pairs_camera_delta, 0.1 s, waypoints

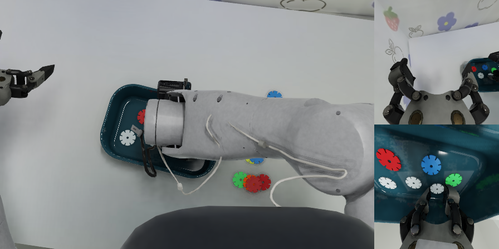R -17 48 1013, 0 20 98, 100 5 -1, 30. L -304 -126 842, 25 -65 71, 95 31 -4, 121. Camera 1020, 0 -19 -98

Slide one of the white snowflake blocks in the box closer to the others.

R: position x=+1 y=+0 z=+0 rotation rx=+0.3 ry=+0.1 rz=+0.2 grip=+13
